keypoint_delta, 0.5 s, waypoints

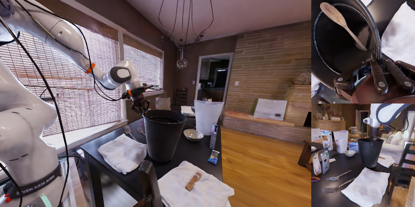R -68 216 605, 34 94 -5, -94 34 0, 12. Camera 510, 0 22 98, 100 -1 0

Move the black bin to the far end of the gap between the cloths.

R496527489499499512522493512
